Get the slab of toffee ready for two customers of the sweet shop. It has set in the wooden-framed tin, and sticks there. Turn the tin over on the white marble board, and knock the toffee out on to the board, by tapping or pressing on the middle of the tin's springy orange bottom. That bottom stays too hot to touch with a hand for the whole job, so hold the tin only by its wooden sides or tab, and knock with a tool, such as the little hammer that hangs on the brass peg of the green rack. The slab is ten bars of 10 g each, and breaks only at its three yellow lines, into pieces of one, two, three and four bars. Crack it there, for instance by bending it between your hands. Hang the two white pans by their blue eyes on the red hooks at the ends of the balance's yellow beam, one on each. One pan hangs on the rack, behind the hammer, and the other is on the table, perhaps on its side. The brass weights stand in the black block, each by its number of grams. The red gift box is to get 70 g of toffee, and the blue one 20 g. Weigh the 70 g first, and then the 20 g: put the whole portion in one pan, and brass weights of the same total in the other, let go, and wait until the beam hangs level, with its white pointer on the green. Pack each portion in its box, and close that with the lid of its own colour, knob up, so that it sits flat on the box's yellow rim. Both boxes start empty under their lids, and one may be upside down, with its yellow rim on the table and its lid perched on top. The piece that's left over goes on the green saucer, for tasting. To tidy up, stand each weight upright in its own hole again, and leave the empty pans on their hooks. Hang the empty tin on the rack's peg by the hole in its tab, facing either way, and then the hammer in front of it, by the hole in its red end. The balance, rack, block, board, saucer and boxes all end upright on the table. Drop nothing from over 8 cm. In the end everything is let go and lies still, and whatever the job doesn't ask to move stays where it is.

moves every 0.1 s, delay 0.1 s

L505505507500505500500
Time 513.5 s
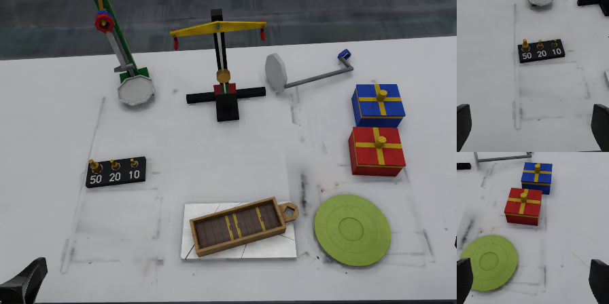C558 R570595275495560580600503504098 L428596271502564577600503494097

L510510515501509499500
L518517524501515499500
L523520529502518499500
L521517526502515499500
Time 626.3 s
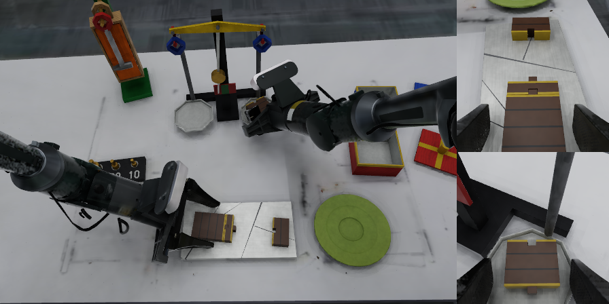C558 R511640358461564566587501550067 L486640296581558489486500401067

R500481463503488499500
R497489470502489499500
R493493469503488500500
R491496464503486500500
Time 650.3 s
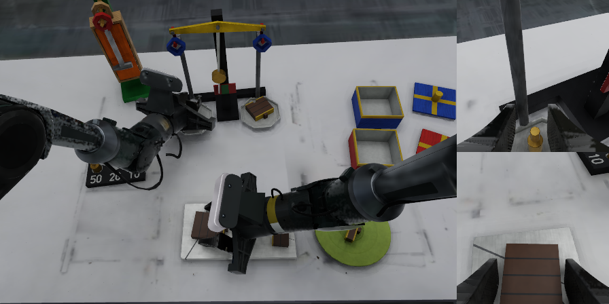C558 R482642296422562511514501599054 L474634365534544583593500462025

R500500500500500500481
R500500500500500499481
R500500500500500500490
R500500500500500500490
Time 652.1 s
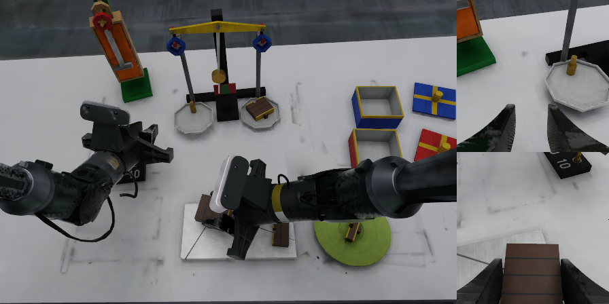C558 R485636302425563520527501596046 L452629341522547585597500475025

R508488532503511501490 L472498478500493500500
R510488536503512501490 L470499475499493500500
R513487543503514501490 L463500470499491500500
R510489534503511501490 L473500477499493500500
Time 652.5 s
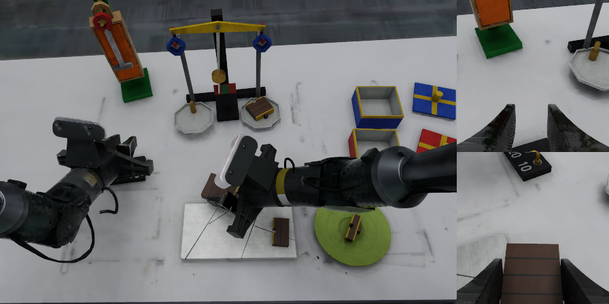C558 R488634312428562531539500592046 L443628334515548586599500483025

R511490535503512501490 L474502478499493500500
R513490539503513501490 L472504478498493500500
R516491544502515501490 L467506475498491500500
R518493546502516501490 L473509482498492499500
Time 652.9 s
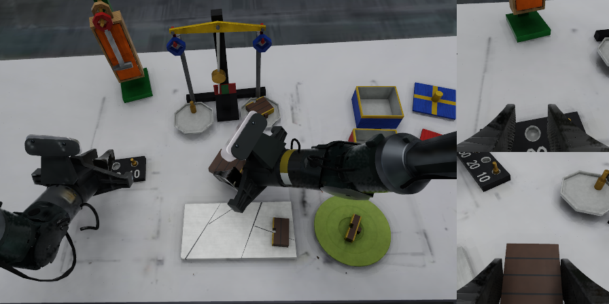C558 R492632323432561541551499586046 L433629327506550586600500492025

R518494546501516500490 L479511491498494499500
R518495546501515500490 L482514496497495499500
R519495546501515501490 L489511496497497500500
R519496546501515501490 L495506496
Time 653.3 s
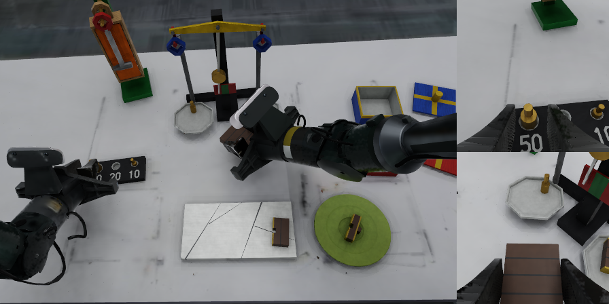C558 R497631336440560553565499576046 L426632325500552586600500500025

R519496544501515501490 L499502497
R518496541500514501490 L499502497
R517497536500512501490 L499502497
R515497531500511501490 L499502497
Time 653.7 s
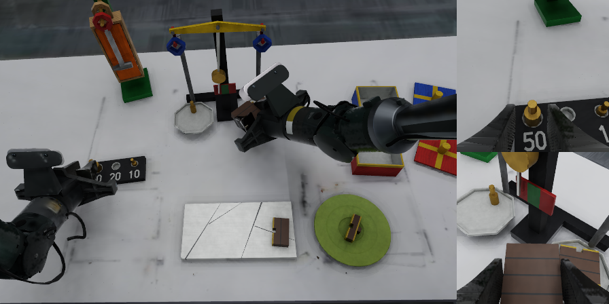C558 R503631349448559561576499565046 L425633325500552585600500500025

R512497526500509500490 L499502497
R509497519500506500490 L500502497
R508497516500505500490 L501502497
R507498514500505501490 L501501498
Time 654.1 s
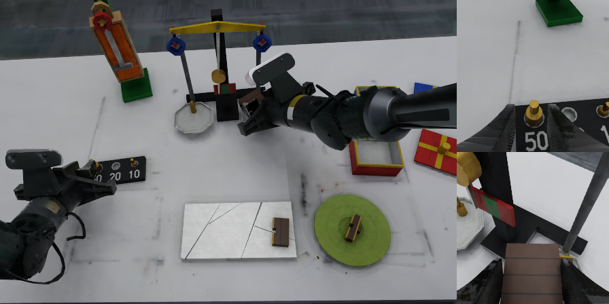C558 R506632356453560565582500558046 L425633325499552585600500501025

R506498514501505501490
R506498514501505501490
R506498514501504500490
R506497514501504501490
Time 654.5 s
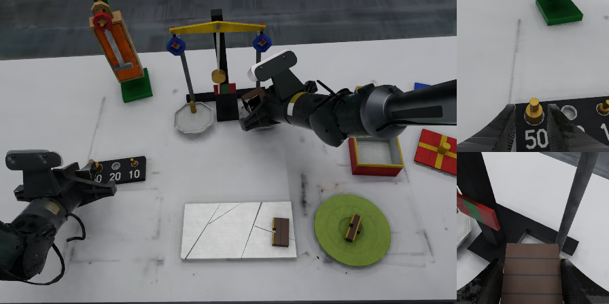C558 R508633359456560567584501554046 L425633324499552585600500501025

R505497512500503501490
R504496508
R503496506
R502495505
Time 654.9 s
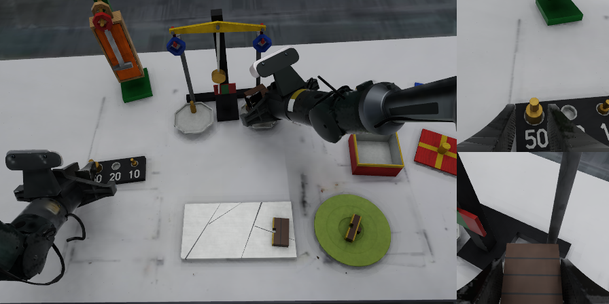C558 R509633361458560568585502552046 L425633324499552585600500501025

R501495505
R501495505
R501496504
R501498502
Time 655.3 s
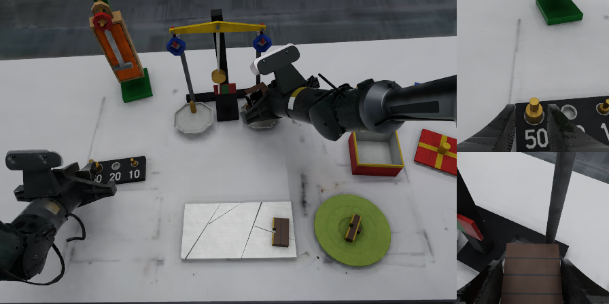C558 R509633362458560568586502551046 L425633324499552585600500501025

hold
hold
hold
R498507498498500499490 L501504509
R497515496496499497490 L502509518
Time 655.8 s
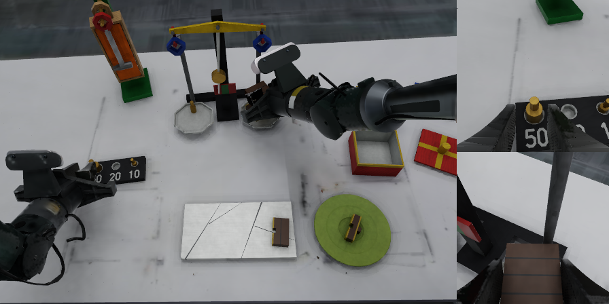C558 R509632362458560568586502551046 L425634324499553585600500501025

R497518496496499498490 L502510521501500499500
R499518497497500499490 L501507521
R498513498 L499503515503499499500
R498507499 L499500511503499500500
